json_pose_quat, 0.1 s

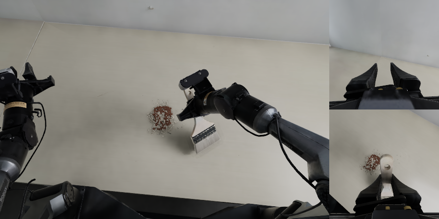R 310 -48 147, 37 29 -88, 61 -80 0, 23. L 304 429 279, 91 38 -16, 39 -92 1, 35. Camera -24 17 790, 43 3 -90, 9 -100 1
{"right": {"position": [0.310, -0.048, 0.147], "rotation": [0.080, -0.919, -0.310, -0.231], "gripper": 0.023}, "left": {"position": [0.304, 0.429, 0.279], "rotation": [0.124, -0.745, -0.155, -0.637], "gripper": 0.035}}

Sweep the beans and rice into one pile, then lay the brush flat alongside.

{"right": {"position": [0.286, -0.014, 0.177], "rotation": [0.146, -0.851, -0.363, -0.351], "gripper": 0.000}, "left": {"gripper": 0.036}}
